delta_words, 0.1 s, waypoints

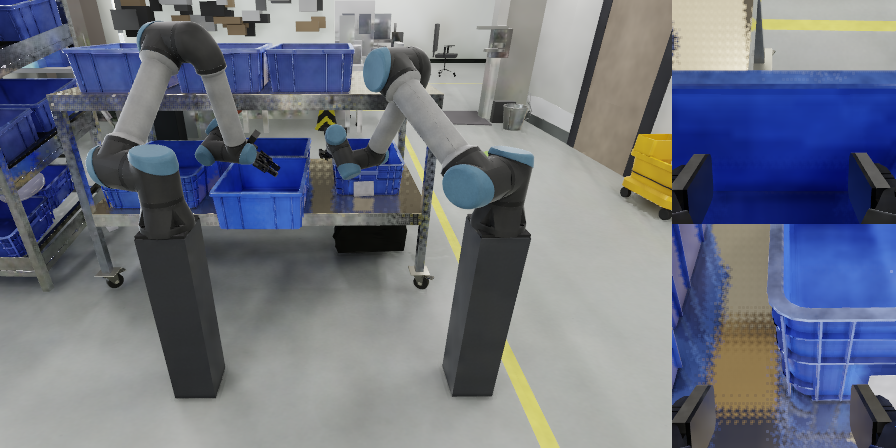R -3 524 1662, 0 57 82, 100 1 0, 60. L -246 542 1555, 79 62 0, 0 0 -100, 60. Camera 758, 0 45 89, 100 0 0

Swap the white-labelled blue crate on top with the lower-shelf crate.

R left 17 down 5 near 2 tipaway 0 open 1 L left 26 near 16 tipleft 1 close 1
